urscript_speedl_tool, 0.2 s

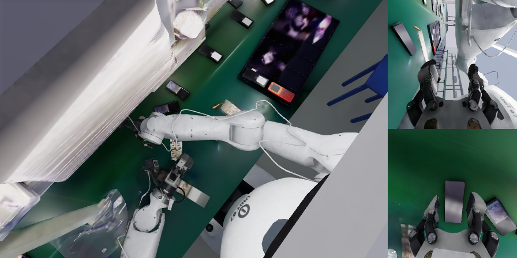R -244 916 190, -47 87 18, 36 0 93, 67. L -26 751 47, 52 -4 85, -8 -100 1, 71. Camera 952, 0 98 20, 100 0 0

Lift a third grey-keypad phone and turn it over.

speedl(in_tool([0.006, 0.097, -0.079, 0.20, 0.02, -0.33]), a=5) # right
rq_move(103) # right
speedl(in_tool([0.000, 0.000, 0.000, 0.00, 0.00, 0.00]), a=5) # left
rq_move(103) # left
